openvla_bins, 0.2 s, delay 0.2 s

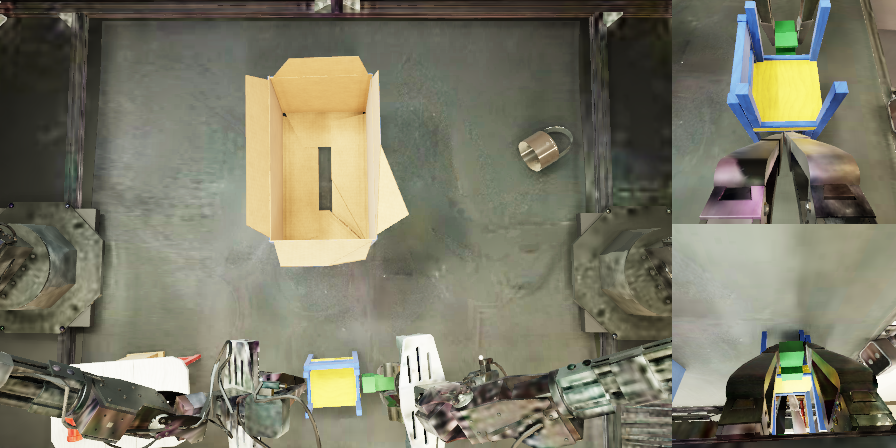R 72 231 768, -34 12 93, 7 99 -10, 21. L -55 234 763, 75 4 67, 4 99 -10, 0. Camera 848, -1 -10 -99

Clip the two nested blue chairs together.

124 127 127 128 126 129 0 130 125 127 129 128 126 0
